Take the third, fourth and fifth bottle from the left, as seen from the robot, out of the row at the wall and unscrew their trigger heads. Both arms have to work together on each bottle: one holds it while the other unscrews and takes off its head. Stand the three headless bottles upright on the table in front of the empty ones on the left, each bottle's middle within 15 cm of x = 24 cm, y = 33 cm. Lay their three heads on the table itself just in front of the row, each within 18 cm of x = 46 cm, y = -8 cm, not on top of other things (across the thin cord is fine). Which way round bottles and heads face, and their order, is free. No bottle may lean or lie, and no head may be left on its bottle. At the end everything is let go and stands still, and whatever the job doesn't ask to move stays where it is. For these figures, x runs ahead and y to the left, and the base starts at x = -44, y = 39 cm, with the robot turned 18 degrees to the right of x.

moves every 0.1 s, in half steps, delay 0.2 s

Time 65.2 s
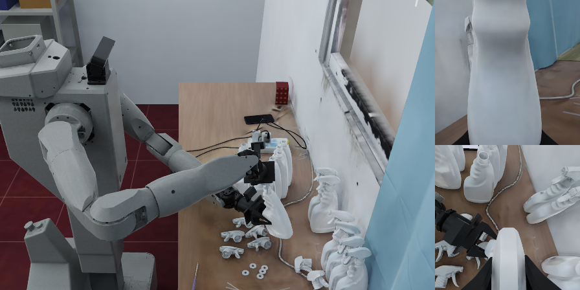C534 R542770595532573561595475480027e434737504 L553816595576492435437519425035e435821708 E500524

R496480500 L500494500
R496478500 L500496500
R496478500
R496484500
R498490500
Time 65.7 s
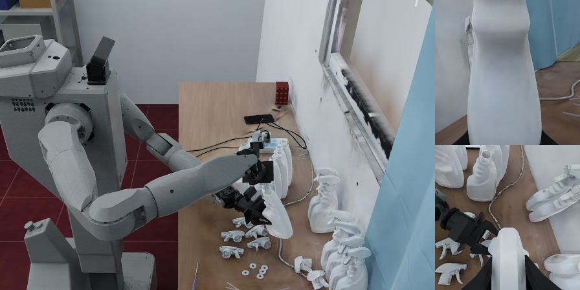C534 R541768595531573560595475481027e433737504 L553816595576492435437518424035e435821708 E500524

R498494500
R498494500
R498494500
R498494500
R500494500
R500494502
R500494502
R500494500
R500496500
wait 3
R528498504492502492505 L478498516500492502505
R558498508486504484500 L456500534498484506500
R576504514484504482500 L436500538498486508500
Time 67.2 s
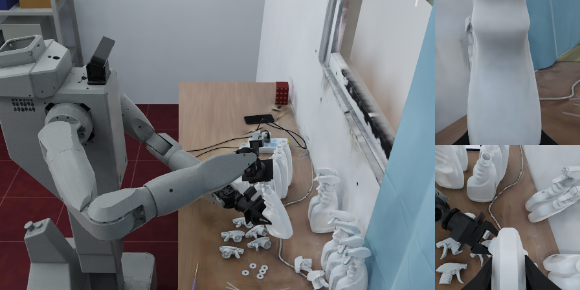C534 R542767595533574559595474481027e435736505 L553814596577491437439518423035e433822709 E500524

R572516520486502486500 L432522544500490510500
R566522516488502488500 L440522544500490508500
R558536512488502488500 L442516544500490506500
R552552508488502488500e530528528 L440506542500490506500
R546566508488502490500e528536528 L438506542500488506500e434522526
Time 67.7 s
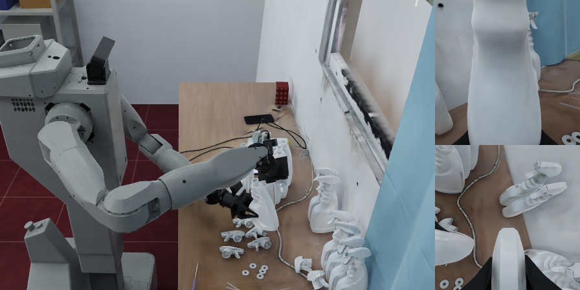C534 R560769597546574549589458481028e443737512 L539815606584495446447512416035e421828716 E500524

R540580508488502492500 L438506542498488506500e430520524
R538578508488502490500 L436514542498490508500
R538570510488502488500 L438514544500490508500
R522542506492502494500 L462510530502494506500
R522544506492502494500 L466506534500494504500
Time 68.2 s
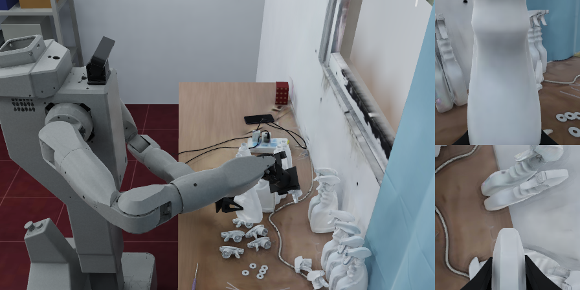C534 R571785598555573540583446484028e449743518 L524816616589498455456508411035e408832723 E500524

R532554504490502490500e516536524 L460506544500492506500
R542564502488502488500e518544530 L452502556498488506500
R518558510494500496500 L466512534500494506500e452504516
R514562510492500496500 L476518536500494506500e456502516
R528558508490502490500 L482516554500492506500
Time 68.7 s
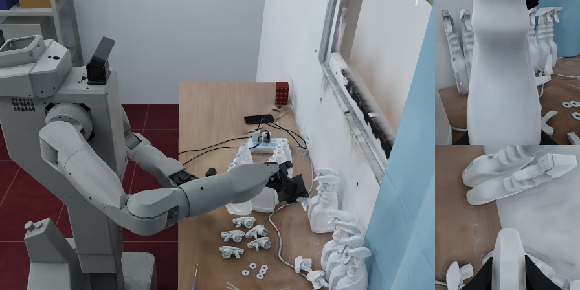C534 R578797599561572534579440487028e453750523 L516817626592501462462506408035e398833729 E500524

R542560504488504486500 L480510568500490506500
R522542508492502494500 L488508548502492504500
R518550512492500496500 L494518540500492504500
R528556508490500490500e514540534 L492526538498492506500
R540568500488504486500e514548542 L492534548498490508500
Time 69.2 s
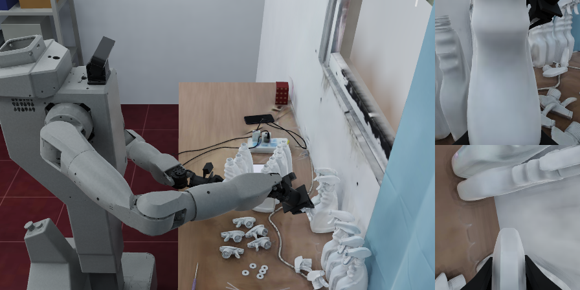C534 R584808601567569528574433490028e457756529 L514819639595504469469504405035e390833735 E500524

R516558508494502496500 L496520534500494504500
R510564512490500498500 L498526522500494504500
R524560508488502490500 L498540516500490506500e474506480
R534552500488504486500 L500546516498488508500e472508474
R520566508486502488500 L494542504500494506500
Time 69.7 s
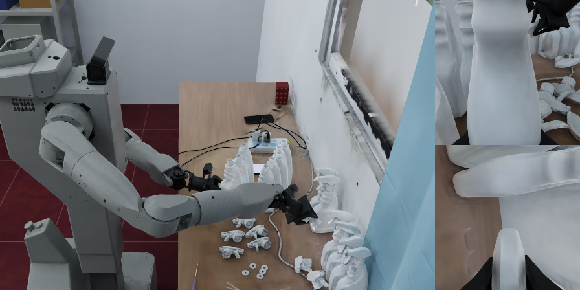C534 R592821600574564520566425495028e459764536 L514826646597508476476501403035e385833736 E500524

R512580508484502486500e500556542 L494528498
R506568506488502490500e496552532 L498516498
R498576504490504492500 L498506498500500500528
R502578502486504488500 L498500498500500500528
R506550498488502488500 L498498498500500500519
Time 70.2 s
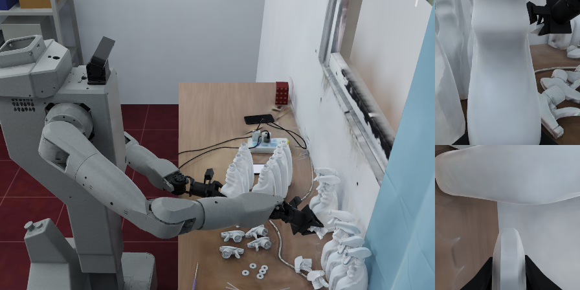C534 R596836602581557512557418502028e460773544 L514834648597511480480500402044e382834733 E500524

R498538506
R498528506
R502514498 L478492504
R500510498 L458484508
R498502500500500500514e494510502 L436480512
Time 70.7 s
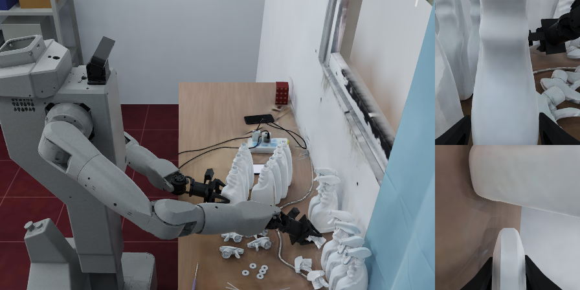C534 R597845601584553508553415505028e460779549 L513833648597510480480500402063e380834734 E500524

R496500502500500500508e494510502 L428484518
R494506502 L448492512
R480510510 L450488510
R468506516 L440484514
R470504516 L444478510e448488514
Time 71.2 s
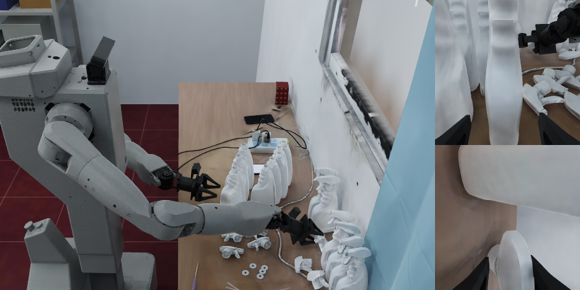C534 R597844602585552508552415504036e459780548 L500829651597510480480500402063e371832739 E500524

R462504514 L468496506e462494502
R450502520 L490510502
R452474520 L498504498
R464450516 L502496500
R480448504 L502496500
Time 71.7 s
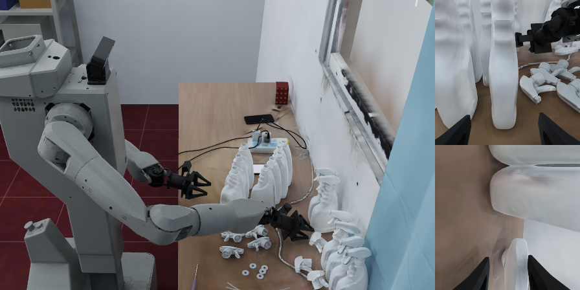C534 R586843608584553509553415504036e457779543 L492827651597511479479500402063e365831741 E500524

R488432492
R480428490
R472428488
R474426482e482476460 Le490500492
R474426482e480476460 Le488500492
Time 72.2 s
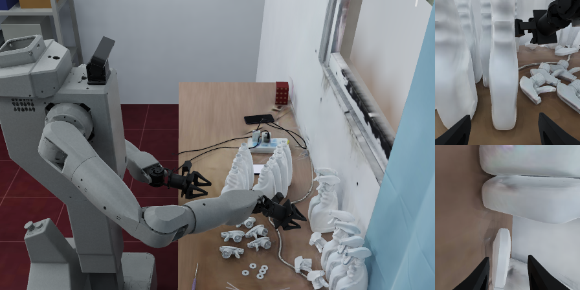C534 R580829609584554509553416505036e454774535 L492827651597511479479500402063e365831741 E500524

R474438482
R480468486 L496502500
R486468488
R486468490
R484468496
